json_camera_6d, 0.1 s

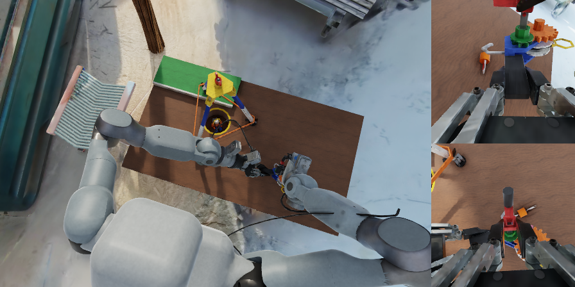R 266 92 1244, 1 -16 99, 95 32 4, 16. L 216 120 1296, 83 31 47, 6 79 -62, 24. Camera 1541, 0 -24 -97
{"right": {"position": [0.266, 0.092, 1.244], "rotation": [0.326, -0.932, -0.155, 0.945, 0.324, 0.041], "gripper": 0.016}, "left": {"position": [0.216, 0.120, 1.296], "rotation": [0.560, -0.537, -0.631, 0.061, 0.786, -0.615], "gripper": 0.024}}

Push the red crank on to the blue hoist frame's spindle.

{"right": {"position": [0.266, 0.094, 1.246], "rotation": [0.327, -0.934, -0.148, 0.945, 0.325, 0.039], "gripper": 0.000}, "left": {"position": [0.218, 0.120, 1.292], "rotation": [0.555, -0.538, -0.634, 0.058, 0.785, -0.616], "gripper": 0.000}}
